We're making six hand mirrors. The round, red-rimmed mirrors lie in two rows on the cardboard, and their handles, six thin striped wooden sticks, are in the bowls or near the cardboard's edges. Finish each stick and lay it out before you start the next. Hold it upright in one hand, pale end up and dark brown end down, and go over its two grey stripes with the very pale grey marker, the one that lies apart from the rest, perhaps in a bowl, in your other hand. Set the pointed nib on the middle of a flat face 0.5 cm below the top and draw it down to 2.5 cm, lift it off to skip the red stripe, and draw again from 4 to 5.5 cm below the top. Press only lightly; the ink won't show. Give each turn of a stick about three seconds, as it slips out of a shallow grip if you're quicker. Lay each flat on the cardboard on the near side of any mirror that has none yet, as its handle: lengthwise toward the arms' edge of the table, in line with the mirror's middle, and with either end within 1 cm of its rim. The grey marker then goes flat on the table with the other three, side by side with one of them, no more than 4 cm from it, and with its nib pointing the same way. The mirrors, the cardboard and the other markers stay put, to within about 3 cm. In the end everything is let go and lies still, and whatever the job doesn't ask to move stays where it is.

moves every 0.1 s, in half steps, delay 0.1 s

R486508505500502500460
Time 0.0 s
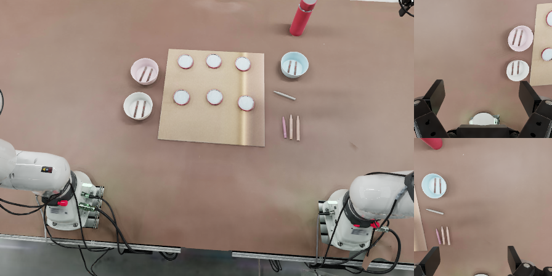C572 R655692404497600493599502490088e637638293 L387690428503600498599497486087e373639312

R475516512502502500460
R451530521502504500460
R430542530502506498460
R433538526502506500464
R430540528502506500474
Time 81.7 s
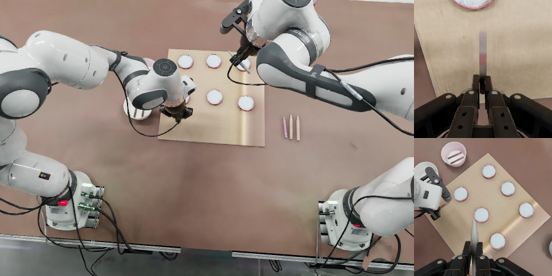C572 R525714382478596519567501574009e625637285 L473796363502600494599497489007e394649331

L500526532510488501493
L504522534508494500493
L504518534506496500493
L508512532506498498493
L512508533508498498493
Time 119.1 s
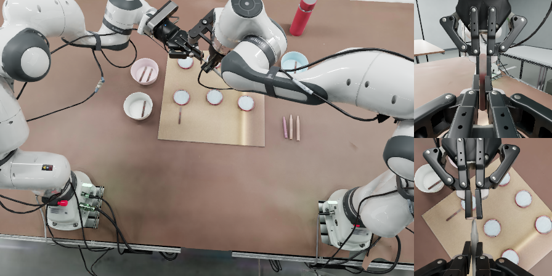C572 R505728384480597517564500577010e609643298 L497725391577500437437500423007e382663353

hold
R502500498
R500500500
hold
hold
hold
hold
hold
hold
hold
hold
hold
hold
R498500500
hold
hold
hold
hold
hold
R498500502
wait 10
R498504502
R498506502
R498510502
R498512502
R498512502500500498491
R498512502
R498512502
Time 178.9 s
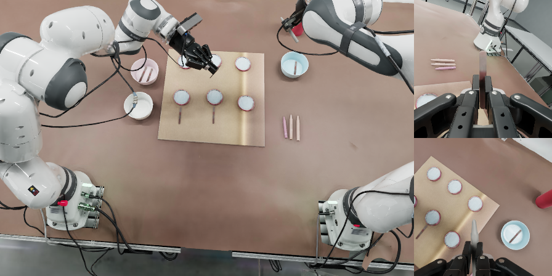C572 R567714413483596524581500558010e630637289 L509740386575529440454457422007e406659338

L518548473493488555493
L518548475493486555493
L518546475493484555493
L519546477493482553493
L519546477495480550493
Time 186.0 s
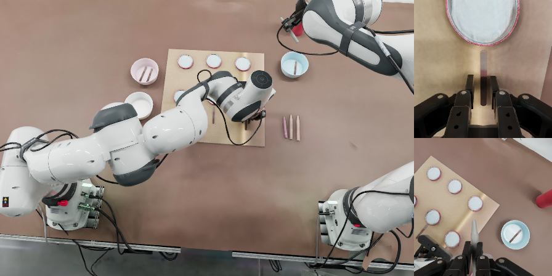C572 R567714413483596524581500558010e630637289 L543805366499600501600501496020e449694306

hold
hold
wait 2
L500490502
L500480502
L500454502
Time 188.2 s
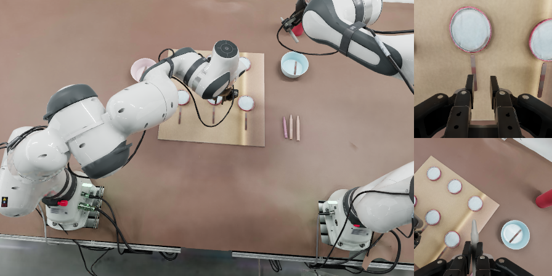C572 R567714413483596524581500558010e630637289 L512786380499600499600501491020e434668306

L442486542502506496500
L439484544502506496500
L431484548502506496500
L448486541502506496500
L445484544502506496500
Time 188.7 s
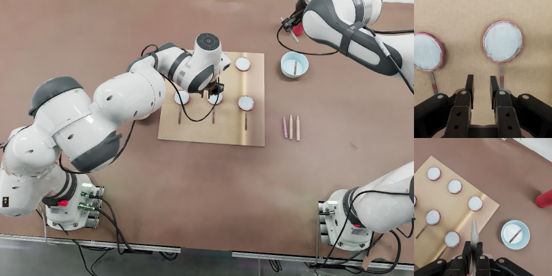C572 R567714413483596524581500558010e630637289 L499785386498600499599502489020e429662308

L441484548504506496500
L431484556504506496500
L449484547504504496500
L445482548502504494500e465476524
L441480552502506494500e463476524
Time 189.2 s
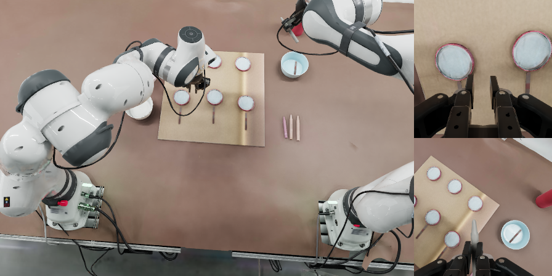C572 R567714413483596524581500558010e630637289 L486785392498600499599502486020e425659310

L429480557502506494500
L449480547502504494500
L447480547504504494500
L443480552504504496500
L431480558504506496500
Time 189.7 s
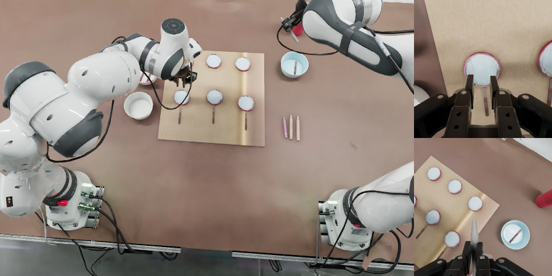C572 R567714413483596524581500558010e630637289 L474785398499600499599501484020e420655313

L447482551504504496500
L443480554504504496500
L439480556504504496500
L430480562506506496500
L447480553506504496500
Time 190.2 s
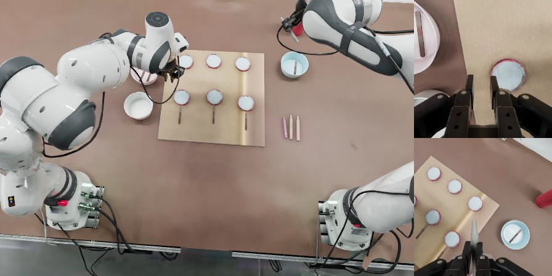C572 R567714413483596524581500558010e630637289 L462785404499600498598501482020e416653316

L443478556504504496500
L439478556504504496500
L430478562504506496500e464488526
L443480556506504496500e469490524
L449484553506504494500
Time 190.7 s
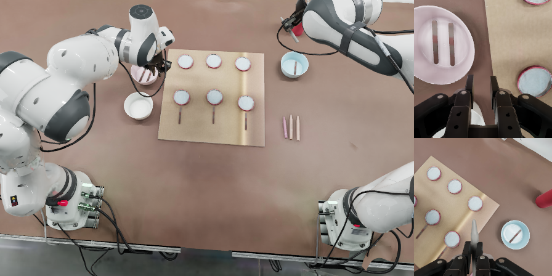C572 R567714413483596524581500558010e630637289 L450784410499600498598501480020e412652319

L459488549506504494500
L463492544504504496500
L469494544504504496500
L480500539504504496500
L488504537506504496500
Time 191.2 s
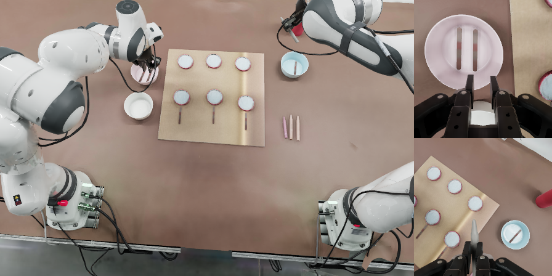C572 R567714412483596524581500558010e630637289 L439785414499600498598500478020e409651322

L496508536506504496500
L498510536506504496500
L500508536506502496500
L502510536506502496500
L502514536506502494500
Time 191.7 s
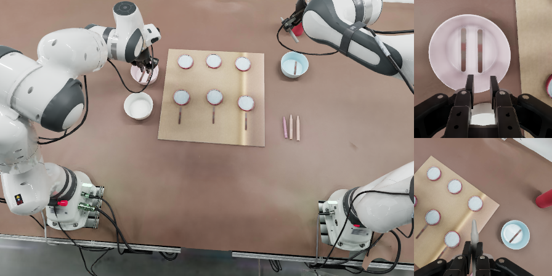C572 R567714412483596524581500558010e630637289 L437787415499600498597500475020e408652323

L504514536504502494500
L504512538504500496500
L504506538506500496500
L508502540506500496500
L508500540506498496500
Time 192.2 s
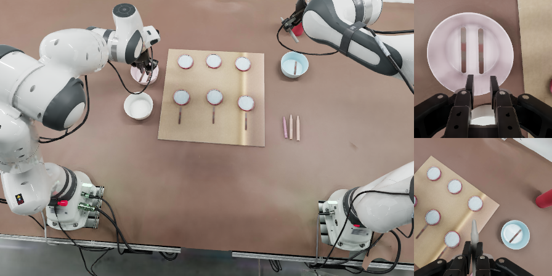C572 R567714412483596524581500558010e630637289 L437789414500600498596500474020e409652324

L508500538506498496500
L506500536
L506500528
L505500518
L504500508
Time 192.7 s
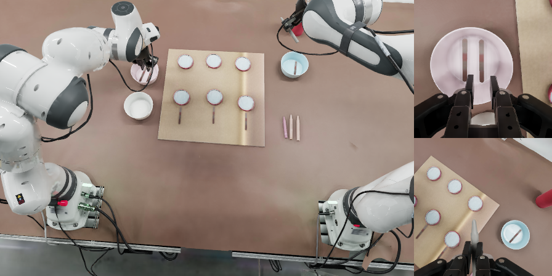C572 R567714412483596524581500558010e630637289 L437789419502600500597498474020e410653325

hold
L500498496
L500498494
L498498494
L498498494
L498498494
L498498494
L498498494
L498498494
L498498494
L498498494
L498498494
L500496496
L500496496
L500496496
L500496496
L500496498
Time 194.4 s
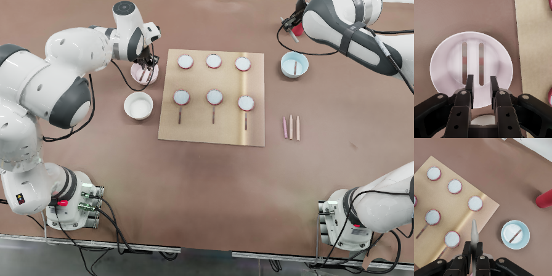C572 R567714412483596524581500558010e630637289 L438789419502600501597499474020e411654326

hold
hold
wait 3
L500514500
L500528502
L500546502
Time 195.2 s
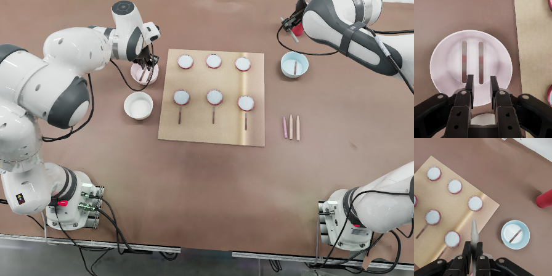C572 R567714412483596524581500558010e630637289 L438789419502600500597498475020e410654326

L500562506
L501572512
L499572518
L499560520
L501550522
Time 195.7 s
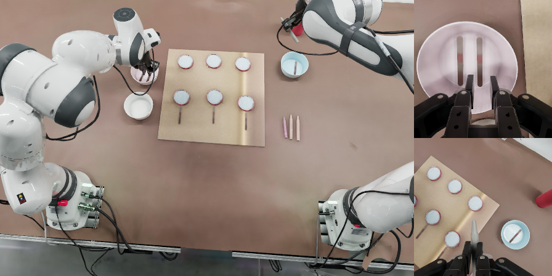C572 R567714412483596524581500558010e630637289 L437797417503600498597497474020e413657328

L503542522
L505534524
L505532524
L506532526
L506532526
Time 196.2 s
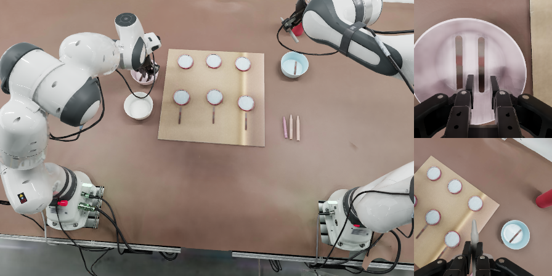C572 R567714412483596524581500558010e630637289 L437801416502600498597498475020e415659329

L505532524
L505532524
L505530524
L505528524
L505526524
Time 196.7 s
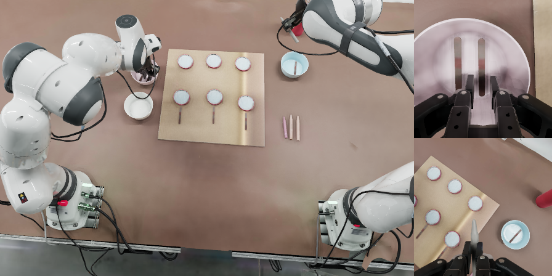C572 R567714412483596524581500558010e630637289 L437803416502600498597498474020e415660330

L505524524
L505524524
L505522524
L505522522
L505522522
L505520522
L505520520
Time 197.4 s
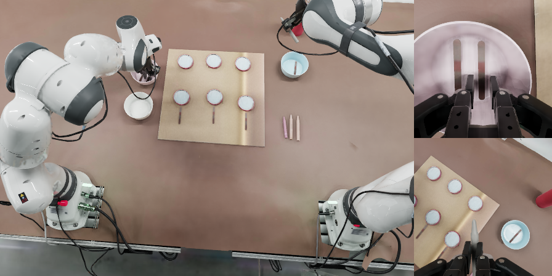C572 R567714412483596524581500558010e630637289 L437805417502600499597498474020e416661331

L503514514
L502508508
L500508504
L500508502
L498508500
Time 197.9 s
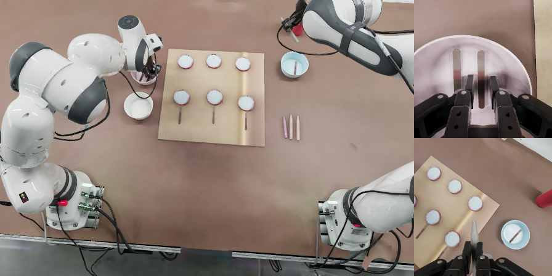C572 R567714412483596524581500558010e630637289 L438806419502600500597498474020e417662332

L498508500
L498508500500500500489
L498508500500500500489
L498508498500500500490
L502508494
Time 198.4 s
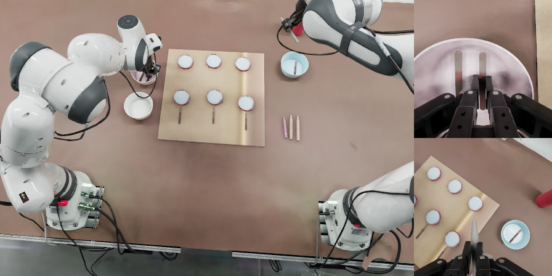C572 R567714412483596524581500558010e630637289 L437806420502600501597498474009e417663333

L502508494
L502508494
L502508494
L502508494
L502508494
L502508494
L502508494
L502508494
L502508494
L502508494
L502508494
L502508494
L502508494
L502508494
L502506494498500502490
L502504494498500502490
L502498494498500502492
L502494494498500502493
L502472494498500502493
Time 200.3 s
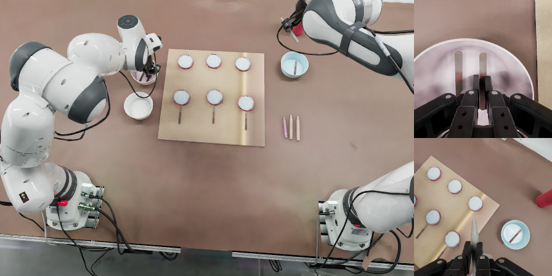C572 R567714412483596524581500558010e630637289 L437806420502600501597498474007e417662332

L502452494498500502493
L500432494
L497416488
L497404482
L495400478
L494400474494504496493
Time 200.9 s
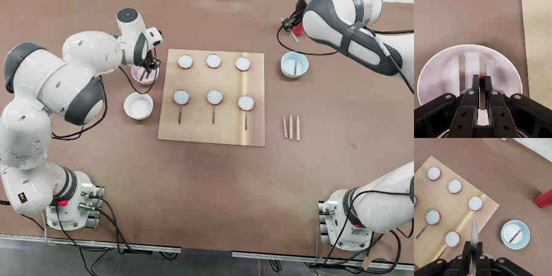C572 R567714412483596524581500558010e630637289 L438799423502600502596499473007e416660331

L492402472490510493493
L492406468485520489493
L492408468483528485493
L496408470483534479493
L498408472482538475493
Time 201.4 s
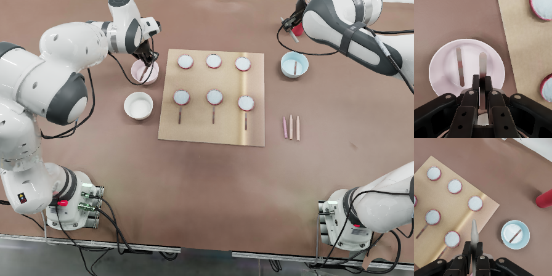C572 R567714412483596524581500558010e630637289 L440784422509600497593491464007e408653327

L510408471482540469493
L520410469482542467493
L528414466484542465493
L532418466484542465493
L538422464486540465493
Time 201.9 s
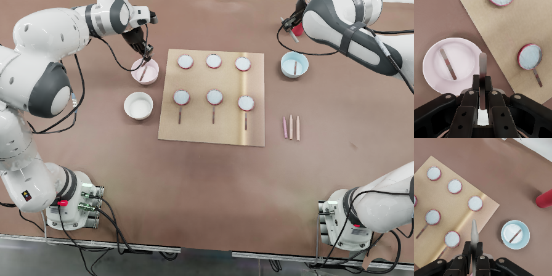C572 R567714412483596524581500558010e630637289 L442772419524596483576471443007e400650328

L540424463488540463493
L542428461490538463493
L542430461492538460493
L544434459494536460493
L546436459494536460493
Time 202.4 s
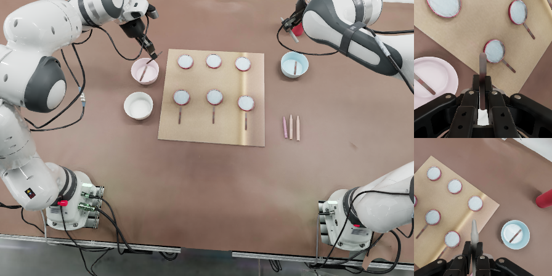C572 R567714412483596524581500558010e630637289 L451762415540587470550452428007e397650331

L546438459496536460493
L546442461496536460493
L546446465497534458493
L546450467497532458493
R490498493 L544452467497532458493
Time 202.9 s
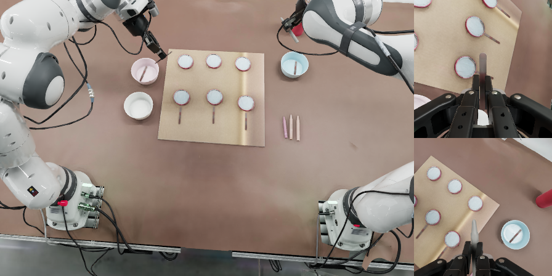C572 R567714412483596524581500558010e630637289 L462753409555573459518443420007e396651333

R479498485500496500491 L544452465499532458493
R458496469500492500491 L544450467501530458493e489510521
R439494454500490500491 L544448467501528456493e489508521
R426494442500490500491 L540450467502524460493
R420492439500492498491 L532454470502522462493
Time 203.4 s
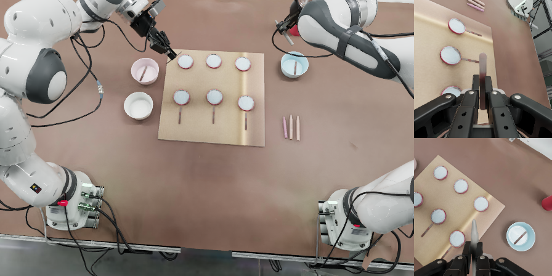C572 R561713409482596523579500562010e629637288 L472746405565557450486444418007e395653337

R426494440500494498491 L528458472502520468493
R428494442500494498491 L526460472502518468493
R430494442500494498491 L528460472502518468493
R435494446500494498491 L526460472500516470493
R432494444500494498491 L526460472502516468493
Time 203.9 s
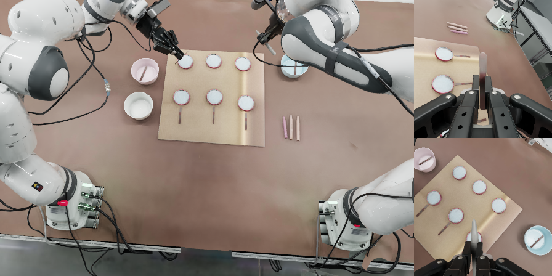C572 R545712397480595522576500565010e628637286 L479741402572543445466453418007e396655340

R430494444500494498491 L526460472502516468493
R433494446500494498491 L524460472502514468493
R431494446500494498491 L524460470502514468493
R429492448500494498491 L526458470504512468493
R429490452500494498491 L524460470504512468493
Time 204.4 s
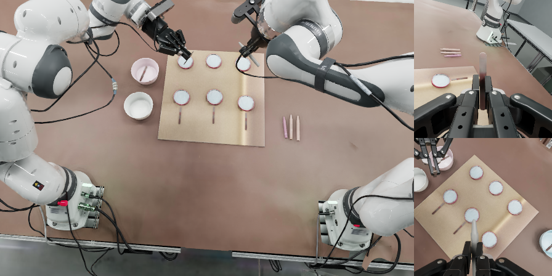C572 R532711386479595522572500569010e627637284 L486736399576529442451466420007e396657342

R448490471 L514466475501510478493
R455492479498496498491 L514466475503510476493
R459496485498496496491 L516464475502510474493
R459498485498496496491 L520462475502510472493
R465500490 L513470477501510480493
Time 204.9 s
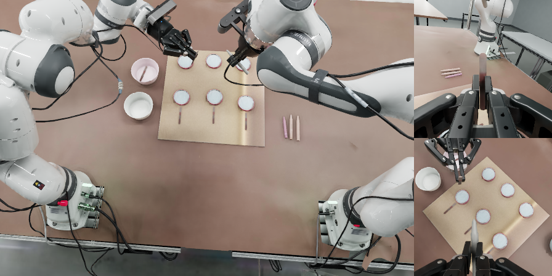C572 R523709378478595521570500572010e626637283 L492732396578517440443480420007e397659343

R468502496498496496491 L511472477501510480493
R472504500498496496491 L509470479503508478493
R472506504498496496491 L509470479503508478493
R472506504498496496491 L507472478501508480493
R474506504498496496491 L503474480499508484493
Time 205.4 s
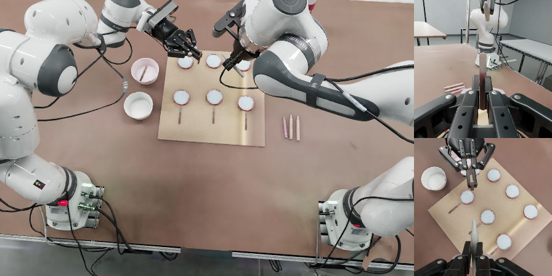C572 R519709375477595521568500573010e626637283 L496729394579508439440491421007e398661345

R474506504498494496491 L503474480499506484493
R474504504498492496491 L505474480501506484493
R476504503498492496491 L503474480501508484493
R478504505498492496491 L499476480499508490493
R482506507498494496491 L495480482498508494493
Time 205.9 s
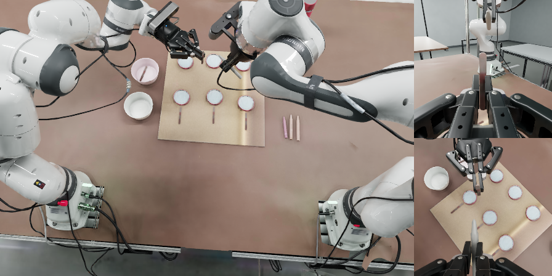C572 R517709374477595521567500574010e625637284 L498728393579502439439500421007e399662346

R485506509498494496491 L493482484498506498493
R485506509498494496491 L491482487496506498493
R485506509498494496491 L491482485496506498493
R487506509 L491482485496506498493
R491504509 L493486488
